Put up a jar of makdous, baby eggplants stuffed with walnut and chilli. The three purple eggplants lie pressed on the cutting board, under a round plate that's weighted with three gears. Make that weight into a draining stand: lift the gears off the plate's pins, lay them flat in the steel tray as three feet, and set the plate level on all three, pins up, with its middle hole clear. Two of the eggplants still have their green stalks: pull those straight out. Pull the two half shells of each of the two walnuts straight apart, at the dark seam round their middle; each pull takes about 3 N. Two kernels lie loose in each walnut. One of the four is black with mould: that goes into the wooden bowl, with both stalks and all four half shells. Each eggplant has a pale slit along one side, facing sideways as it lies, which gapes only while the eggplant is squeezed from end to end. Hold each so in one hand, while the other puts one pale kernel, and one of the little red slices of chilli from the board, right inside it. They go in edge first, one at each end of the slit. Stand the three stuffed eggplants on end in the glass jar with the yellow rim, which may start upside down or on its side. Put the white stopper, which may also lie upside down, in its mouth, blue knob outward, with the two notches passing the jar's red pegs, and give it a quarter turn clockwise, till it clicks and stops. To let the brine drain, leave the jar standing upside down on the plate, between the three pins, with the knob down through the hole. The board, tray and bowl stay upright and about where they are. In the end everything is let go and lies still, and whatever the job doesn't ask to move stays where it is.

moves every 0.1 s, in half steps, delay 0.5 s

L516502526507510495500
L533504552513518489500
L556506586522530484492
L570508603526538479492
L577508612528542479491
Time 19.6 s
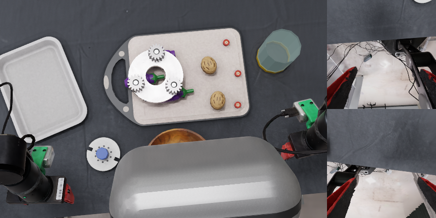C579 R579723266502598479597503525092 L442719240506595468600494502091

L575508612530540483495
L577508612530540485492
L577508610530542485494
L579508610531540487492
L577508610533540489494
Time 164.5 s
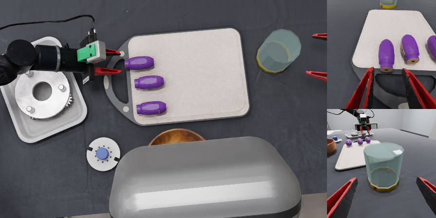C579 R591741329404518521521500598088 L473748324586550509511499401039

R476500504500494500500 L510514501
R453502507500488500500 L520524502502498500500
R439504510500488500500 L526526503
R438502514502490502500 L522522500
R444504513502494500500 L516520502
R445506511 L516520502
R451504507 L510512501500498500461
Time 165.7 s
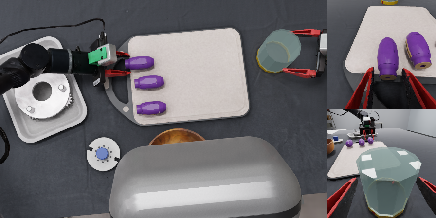C579 R576744331403518514515500599088 L479754325586550511512500401032

R500498500500498500475
hold
hold
hold
hold
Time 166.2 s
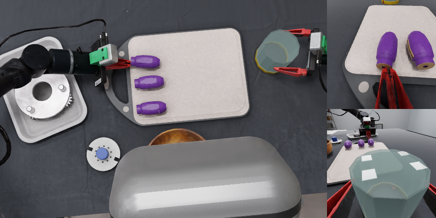C579 R571744332403518514514500599086 L479754325586550511513500401000

R498472500498500500490 L500500500498500500538
R496446500 L500500500500500500538
R479448494464496502490 L480476498500500500527
R473466491428496501490 L462452494500500500508
R455482487418494498490 L444440498
R440486482416490496490 L436440502
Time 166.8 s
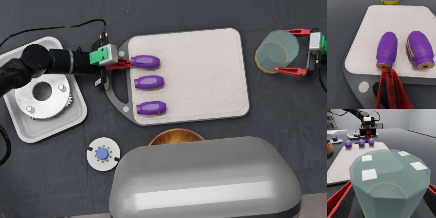C579 R571744331403518513514500599086 L479754325586550511513500401005

R434486481416490492490 L468476503
R433488485417494490490 L500508504
R437490488417496484490 L518520502
R437492484418496480490 L522518498
R435490483420496476490 L512510501
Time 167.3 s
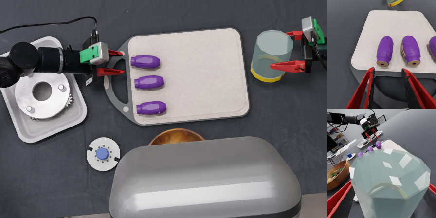C579 R565739328403524500513552584086 L473747324586550511512500401038

R433490483420498474490 L506504503
R433490483421498468490
R434490481421498464490
R433490483426500460490
R433490483426500458490
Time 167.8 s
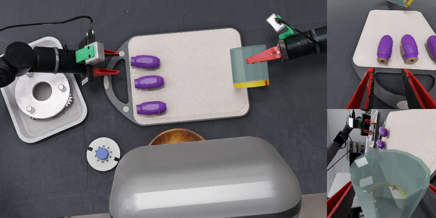C579 R551738322408530475525595521086 L473747324586550511512500401038

R434490481428500455490
R432490481431500451490
R432490479435502447490
R430490479435502445490
R434490479441502444490
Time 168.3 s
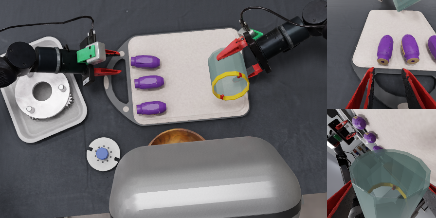C579 R538738316418534453555569453086 L473748324586550511512500401038

R434490481443502442490
R443488484458500456490
R451490487471500469490
R471490493485498484490
R486492499
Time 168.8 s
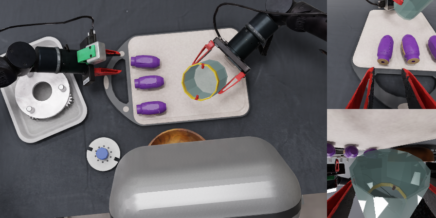C579 R525739311434536434568493427086 L473748324586550511513500401038

R496494504
R498494504
R498494504
R498494502
R498496500
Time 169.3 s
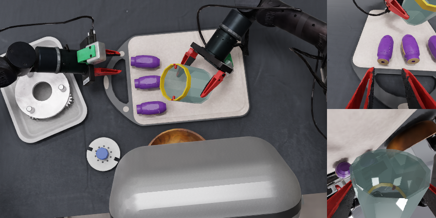C579 R516738308444535425559453434086 L473748324586550511513500401038

hold
hold
hold
L519510508500514500500
L538518518500528500500
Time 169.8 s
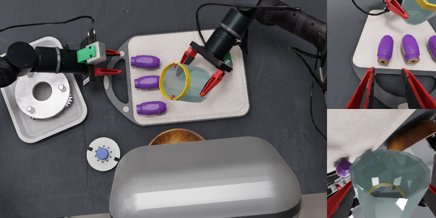C579 R516738308444535425559453434086 L473748324586550511513500401038

L551518517498526500500
L553512513498518498500
L536514504498508498500
L524518500
L513514495498502500462
L505508494498502500462
L502502496500500500477
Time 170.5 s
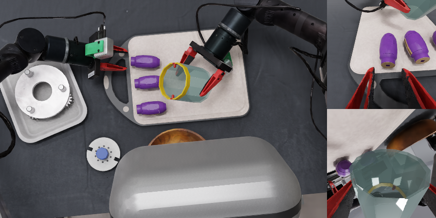C579 R515737308444535425559453434086 L478752327586551499499500400038

L502500496500500500477
L500502496500500500477
hold
hold
hold
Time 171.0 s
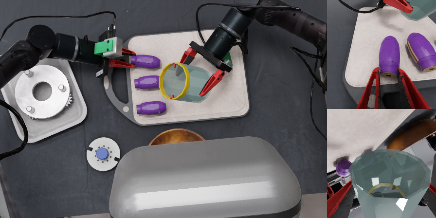C579 R515737308444535425559453434086 L482754328587550497497500400024

hold
hold
hold
L498474498
L498448498
L481418486500498522490
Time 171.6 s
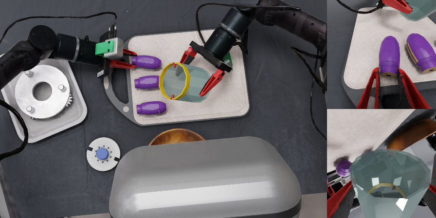C579 R515737308444535425559453434086 L483754327587550497497500400024

L466398479502494542490
L463374464507496553490
L464370456506494561490
L491368451508496565490
L517368455508496565490
L538382460509500555490
L552396467507504547490
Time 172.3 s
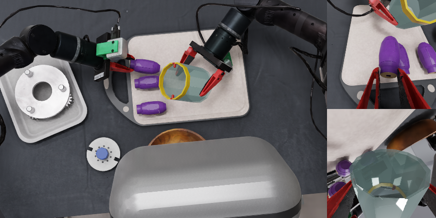C579 R515737308444535425559453434086 L481740321575566496501494400024

L546450482505504529490
L547494497505506513490
L530518499
L520516500
L510506503
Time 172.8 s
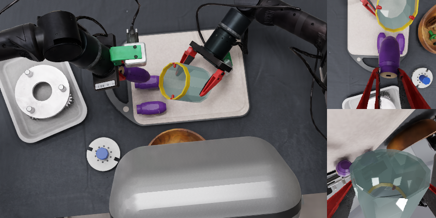C579 R515737308444535425559453434086 L480713309530596501512497401024

L504500504
L502498504
L502498504
L502498504
L500498504
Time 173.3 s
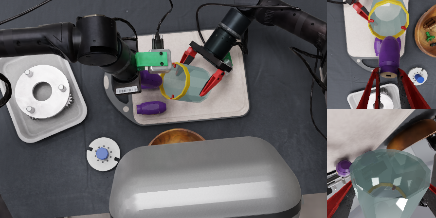C579 R515737308444535425559453434086 L488711306521598502509500400024

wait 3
L510514503
L518530506
L526542501
L528544499
L534544499
L540544502
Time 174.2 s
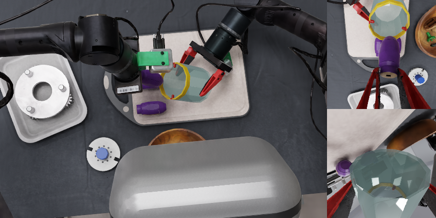C579 R515737308444535425559453434086 L488711307520598502510500400024

L544544498
L544544498
L536540498
L532534497
L526528499
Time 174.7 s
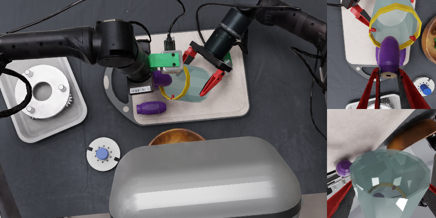C579 R515737308444535425559453434086 L494721309520598503510501401024

L524526500
L516516498500500500514
L506508497500500500506
hold
hold
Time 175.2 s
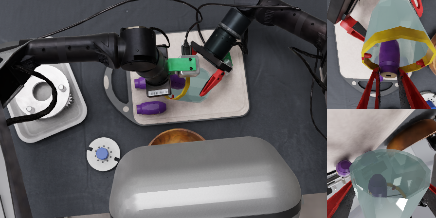C579 R515737308444535425559453434086 L503730310520598503510501400024

hold
hold
hold
L482482498
L464462496
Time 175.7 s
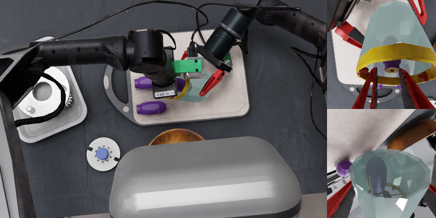C579 R515737308444535425559453434086 L505733310520598503510501401030

L439474504502498478500
L425498511504496456500
L400534510504492440505
L395552510503492432505
L395558506501490434505
L400558510498488438500
L423556508497488449500
